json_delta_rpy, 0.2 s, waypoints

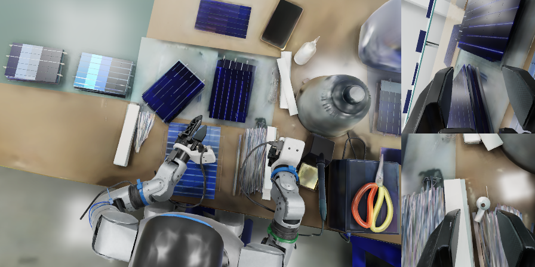R 271 -210 45, 73 -3 -68, -5 -100 0, 35. L 288 25 70, 91 -34 -24, -36 -32 -88, 46. Camera 141 1 864, 15 3 -99, 19 -98 0

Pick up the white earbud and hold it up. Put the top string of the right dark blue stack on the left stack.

{"right": {"position": {"x": 4.1, "y": -8.3, "z": -6.5}, "rotation": {"roll": 0.2, "pitch": 4.1, "yaw": -0.4}, "grip": 0.29}, "left": {"position": {"x": 2.9, "y": -5.3, "z": -8.2}, "rotation": {"roll": 8.7, "pitch": -4.2, "yaw": -3.4}, "grip": 0.55}}
